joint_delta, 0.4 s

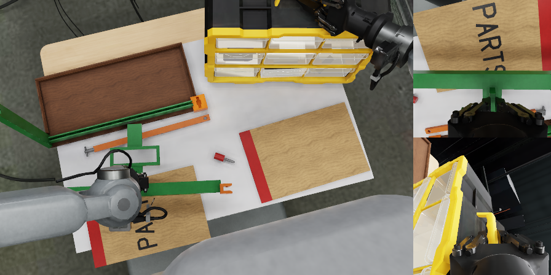R joints 57 20 -142 95 7 24 34, 546 -308 335, 77 57 -29, 42 -11 90, 21. L joints -7 -46 94 -116 63 -2 57, 295 135 101, 22 -5 -97, 21 98 0, 10. Camera 120 1 1197, 20 -5 -98, -25 -97 0

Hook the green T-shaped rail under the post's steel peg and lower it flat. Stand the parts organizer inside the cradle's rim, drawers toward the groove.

R500500500500500500500479 L501505501495502504501490
